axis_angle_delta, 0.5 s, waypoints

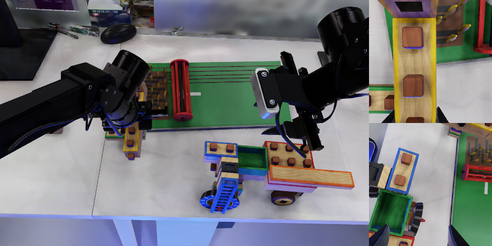R 339 -136 241, 6 55 -83, 94 24 23, 51. L 402 118 99, 41 -11 -91, 5 -99 14, 31. Camera -10 8 700, 57 0 -82, 7 -100 5

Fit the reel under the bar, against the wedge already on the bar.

right position: 2.2 1.3 5.6; rotation: 0.48 -0.71 0.52 43.2; gripper: 5.1
left position: 1.5 -4.6 6.6; rotation: -0.96 -0.16 0.24 39.6; gripper: 0.0
